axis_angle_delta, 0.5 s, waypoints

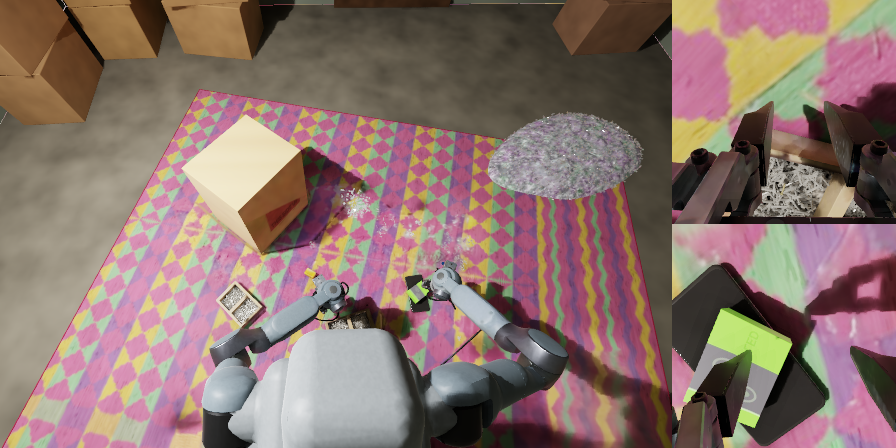R 382 -421 70, 13 -13 -98, -50 -87 5, 67. L 323 27 64, 4 3 -100, 54 -84 -1, 32. Camera 48 20 1440, 44 -2 -90, -3 -100 1

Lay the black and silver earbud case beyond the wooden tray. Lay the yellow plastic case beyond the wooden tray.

right position: -0.7 -6.5 0.1; rotation: 0.00 0.19 0.98 34.5; gripper: 6.4
left position: 13.6 6.4 -0.3; rotation: 0.13 -0.18 0.98 21.2; gripper: 5.3
